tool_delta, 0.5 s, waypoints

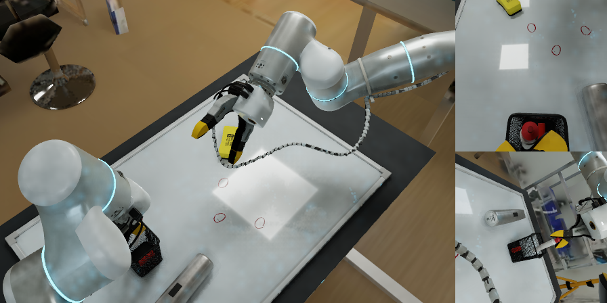R -39 819 623, -50 44 -75, -54 -83 -13, 134. L -206 858 443, 18 92 34, 69 13 -71, 16. Camera 1018, 0 79 61, 100 0 0

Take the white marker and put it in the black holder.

R500500500500500500501 L488504530500502499484
